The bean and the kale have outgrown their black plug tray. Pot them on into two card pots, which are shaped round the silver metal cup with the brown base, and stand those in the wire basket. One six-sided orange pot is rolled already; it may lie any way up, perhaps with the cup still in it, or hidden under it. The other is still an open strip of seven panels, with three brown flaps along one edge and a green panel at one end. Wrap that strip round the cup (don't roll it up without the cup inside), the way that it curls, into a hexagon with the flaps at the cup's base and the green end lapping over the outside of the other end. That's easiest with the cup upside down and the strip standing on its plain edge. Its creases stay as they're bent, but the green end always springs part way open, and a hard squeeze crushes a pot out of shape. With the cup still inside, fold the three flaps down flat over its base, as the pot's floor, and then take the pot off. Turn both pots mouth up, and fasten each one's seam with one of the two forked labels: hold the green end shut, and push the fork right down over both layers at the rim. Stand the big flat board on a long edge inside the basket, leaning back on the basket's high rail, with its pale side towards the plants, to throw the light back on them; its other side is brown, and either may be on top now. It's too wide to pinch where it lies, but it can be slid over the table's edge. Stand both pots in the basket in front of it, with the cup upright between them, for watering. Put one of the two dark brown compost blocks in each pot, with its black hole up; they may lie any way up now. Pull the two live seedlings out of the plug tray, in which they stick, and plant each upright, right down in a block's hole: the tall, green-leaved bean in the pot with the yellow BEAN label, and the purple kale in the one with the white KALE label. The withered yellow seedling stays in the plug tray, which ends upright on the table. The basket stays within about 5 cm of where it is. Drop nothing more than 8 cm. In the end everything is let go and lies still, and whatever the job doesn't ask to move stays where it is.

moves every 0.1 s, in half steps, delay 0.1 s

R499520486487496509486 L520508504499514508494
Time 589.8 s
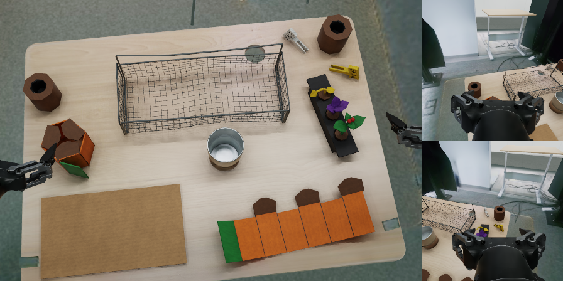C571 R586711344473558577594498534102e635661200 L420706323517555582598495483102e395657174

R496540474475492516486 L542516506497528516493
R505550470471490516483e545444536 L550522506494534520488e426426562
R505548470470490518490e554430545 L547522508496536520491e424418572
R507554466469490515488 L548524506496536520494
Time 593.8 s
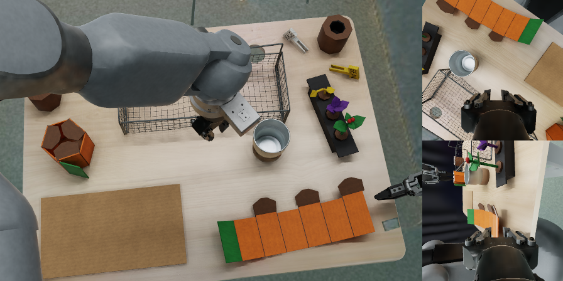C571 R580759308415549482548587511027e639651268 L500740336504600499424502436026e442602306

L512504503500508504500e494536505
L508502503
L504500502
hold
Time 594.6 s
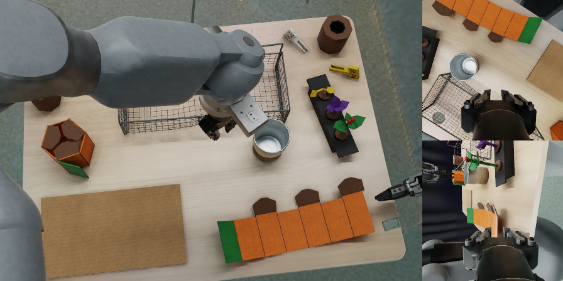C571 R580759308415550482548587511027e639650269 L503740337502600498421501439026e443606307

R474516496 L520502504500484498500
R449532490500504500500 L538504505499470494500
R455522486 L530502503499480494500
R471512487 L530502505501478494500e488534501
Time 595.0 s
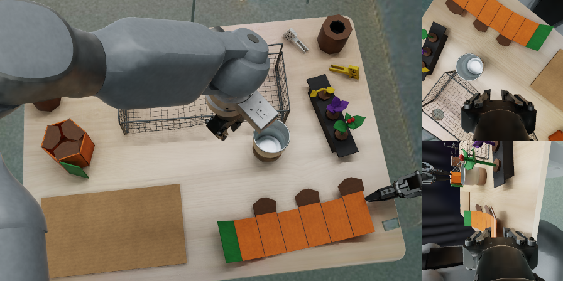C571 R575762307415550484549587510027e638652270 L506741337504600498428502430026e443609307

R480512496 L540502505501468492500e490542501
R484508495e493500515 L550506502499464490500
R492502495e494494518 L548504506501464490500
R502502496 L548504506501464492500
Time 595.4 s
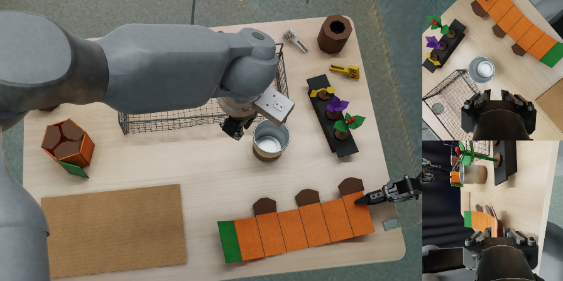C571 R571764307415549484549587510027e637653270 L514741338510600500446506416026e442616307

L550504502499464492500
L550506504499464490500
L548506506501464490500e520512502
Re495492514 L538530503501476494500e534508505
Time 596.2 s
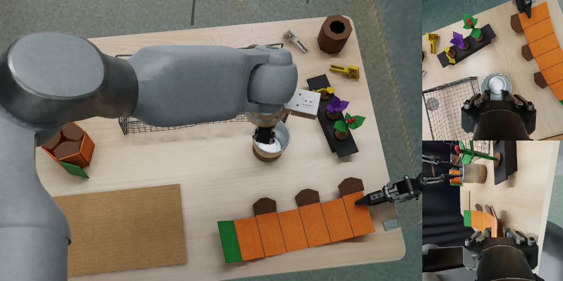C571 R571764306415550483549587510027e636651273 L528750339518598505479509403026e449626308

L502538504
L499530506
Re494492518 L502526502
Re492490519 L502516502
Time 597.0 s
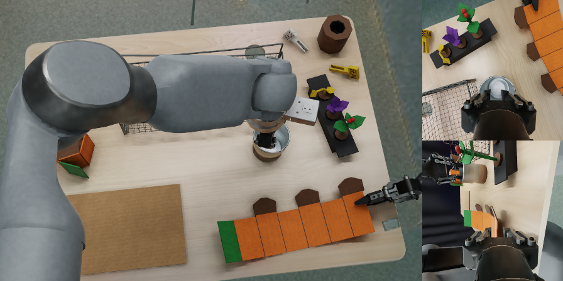C571 R571764306415550483549587510027e636650275 L530759340517598506479509403026e454630307

L504514500
L502508502
R498498502500500500474e495494514 L502502500498498500531
R498498500500500500474e495496512 L502500500500500500531
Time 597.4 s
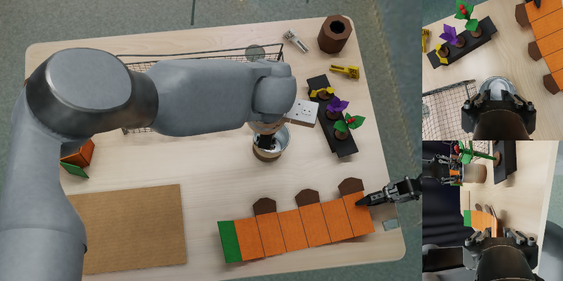C571 R571764306415550484549587510022e635650276 L530761340517598505479509403030e454633307

R500500498500498500483 L502500500500500500523
L502500498500500500519
L502500498500500500519
L500500498500500500519
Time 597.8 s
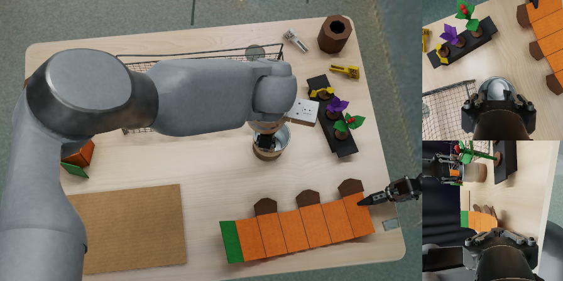C571 R571764306415550483549587510002e635649277 L530761340517598505479509403037e454634307

L500500500500500500519
L500500500500500500519
L500500500500500500519
L500500500500500500519
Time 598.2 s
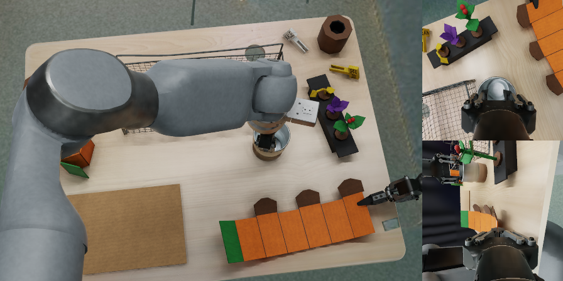C571 R571764306415550483549587510002e635649277 L530761340517598505479509403037e454634307

L500500500500500500519
R500490498514502501499 L500484500500500500519
R501480494528504502499 L500468500500500500519
R501472490532504503499 L494444499500500500519
R497472492530504505499 L486434499500500500519e487426507
R493476491530504505499 L482428496500500500519e487416507
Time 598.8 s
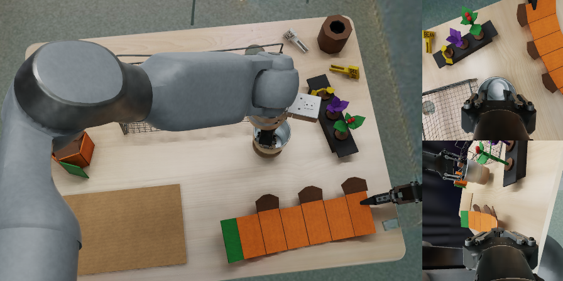C571 R572761307414551495548584525002e641644270 L529754340517598505480509402037e452628307

R495480494532504503499 L478430498502502500519
R492480495530502503499 L471434491500500500519
R490482497530502505499 L467436489502498500519e464432493
R492488497518502504499 L481458490502498498519e484446495
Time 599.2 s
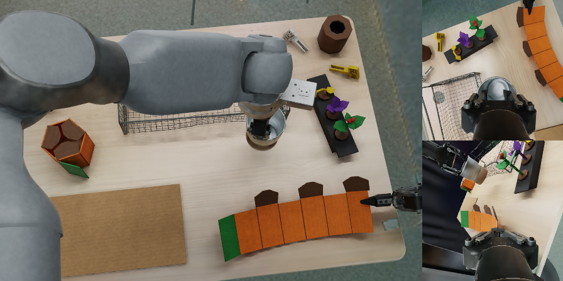C571 R571757307413548508547577543002e645640264 L524740340517598506481510402037e447614308

R494492496514502501499 L471464487504498498519
R494490503522504502499 L455458482504494498519
R494492501520502502499 L455454484504492500519
R494494499520502502499 L464456477504494498519e463444481
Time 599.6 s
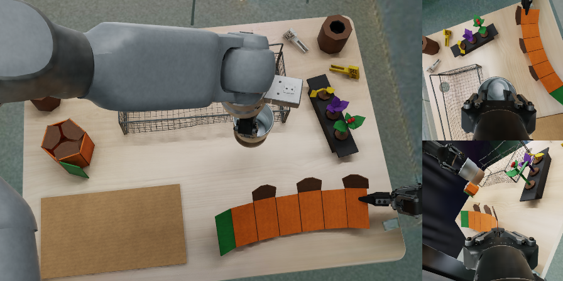C571 R569755308412545516547572552002e646638261 L518733339518598510484513402037e440606306

R492490505524504502499e506504480 L458454474506494497519e464432477
R492494499518502502499e506506480 L453458482506494499519
R492494501518502502499 L452466472504492498519
R491492507524504502499 L449468466506490499519e457450468
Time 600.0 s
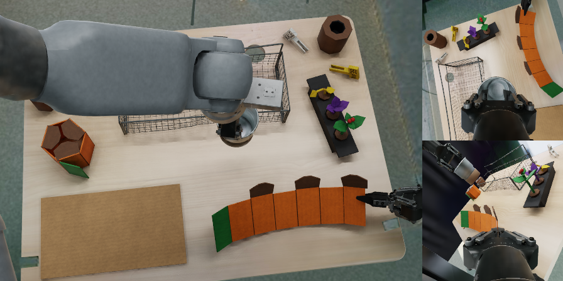C571 R568753309412541525547563563002e647639258 L509723335519597515490517402037e431594301

R492494503520504502499 L455472466506492499519e474442470
R492496501520502502499 L455476464508492499519
R489494507522502502499 L445478459508490497519
R490498503518502502499 L449480458504490496519e467456465
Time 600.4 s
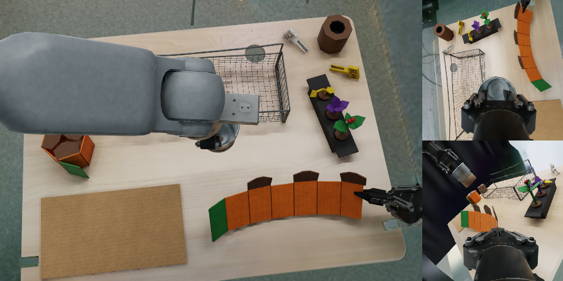C571 R566751311412535533547552571002e647641257 L500717330519595523498524403037e423586295

R492498505520502502499 L453480458504492498519e483446464
R492500505520502502499 L455478468508492499519
R492502503516502501499e497522486 L459484464506492499519
R494502501512502501499e500520480 L470488469504494498519e500460476
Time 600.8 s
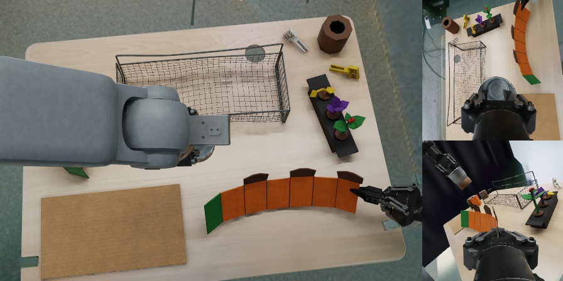C571 R564750313412529538548543577002e646643258 L491713324519594528504528404037e416579289

R493500507520504502499 L485494483500498498519e529450488
R489500511528504502499 L492498495500500502519
R485504509530504503499 L496500500500498502519
R491506511532506503499 L498500504500500500519e536470499
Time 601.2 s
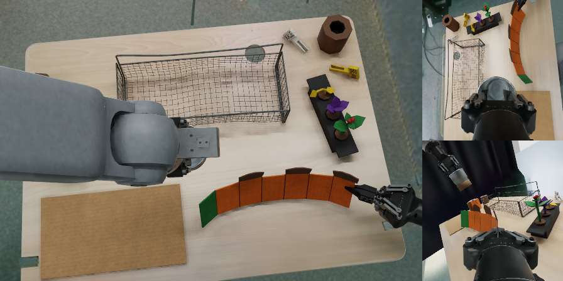C571 R562749314412522542547532582002e645648254 L488712320519594530507529404037e418573286

R497506514532508503499e464598379 L500500502500500500519e546462498
R499506514530510505499e446604379 L494498505502500502519
R505508512522510504499e446584405 L498500504502500500519
R507510511520510502499 L500500500500500498519
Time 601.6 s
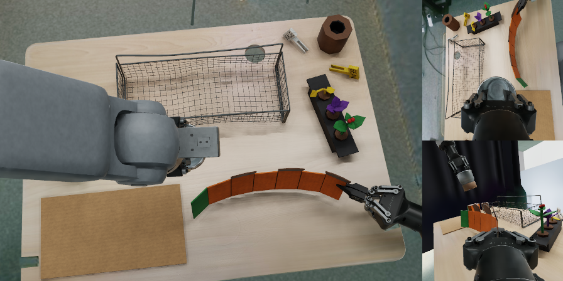C571 R558750316412509547548514587002e637668232 L487712320519594530507529405037e423569285

R503510512524508500499 L500500498500500500519e534474497
R499508510522506504499e403588434 L500500500500500500519e536474497
R507504511510508503499e439550463 L500498502500500500519
R513502511502506500499 L498500500500498500519
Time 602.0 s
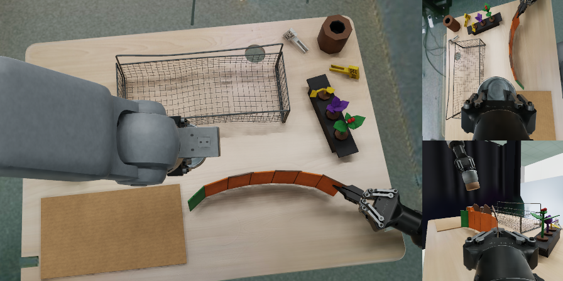C571 R557751317413501550550502586002e624682219 L488712320519593530507529405037e426567285

R508500503 L500500500500500500519
L500500500500500500519
L500500500500500500519
L500500500500500500519
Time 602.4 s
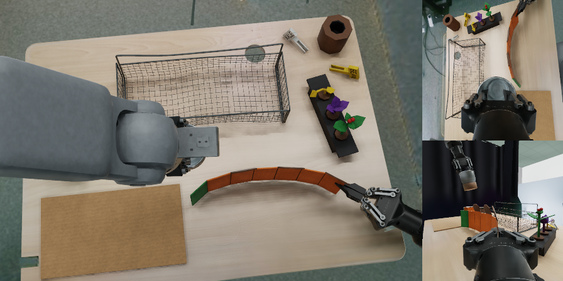C571 R558751317414500551551502586002e622684218 L487712320519593530507529405037e427566285

L500500500500500500519
L500500500500500500519
L500500500500500500519
R500504500 L500500500500500500519
R500510500502500500499 L500500500500500500519
R498514498e462528495 L500500500500500500519
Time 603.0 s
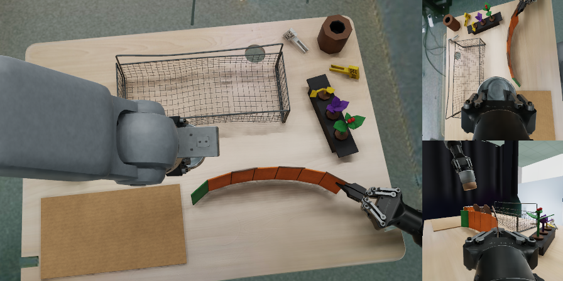C571 R558752317414501551551502586002e621684218 L487712320519593530507529405037e427566285

R498514500504500502499e456532494 L500500500500500500519
R502506502502502502515 L500500500500500500519
R504504504502502500515 L500500500500500500519
R502500502500502500513 L500500500500500500519
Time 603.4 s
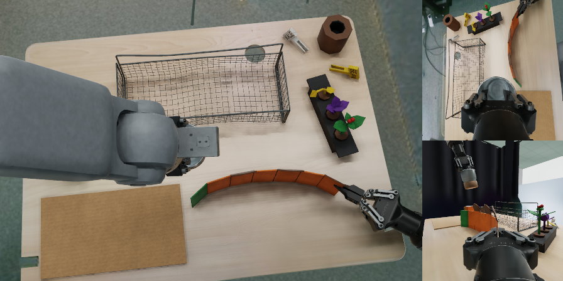C571 R558754317414499551551501586008e615688218 L487712320519593530507529405037e427566285

L500500500500500500519
L500500500500500500519
L500500500500500500519
L500500500500500500519
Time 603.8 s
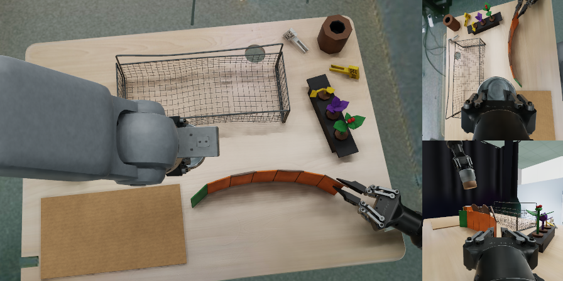C571 R558754317414499552552501586016e616688217 L487712320519593530507529405037e425566284

L500500500500500500519
L500500500500500500519
L500500500500500500519
L500500500500500500519
R523498486 L489488491497490488519
R545494472 L475474482494480473519
R530470478502496500510 L466470477492476471519
R499444492504492502510 L470472475494478473519
R486448501506492503507e500494482 L481482482498486482519
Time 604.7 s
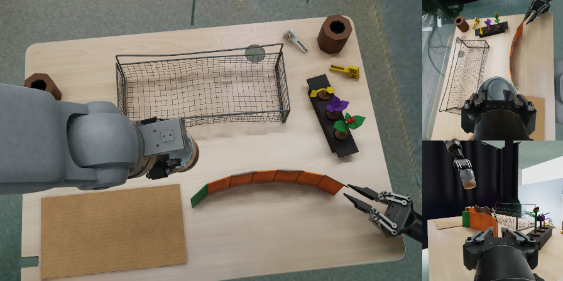C571 R563750313414498550550501586022e617686215 L483707318530590530524524406037e412566276

R473454506504492502512e491504485 L483486485495488486519
R459452513504494504510 L485482485495488484519
R448440516508492505507 L481480486496484482519
R465460509506492503500 L489488487497490486519
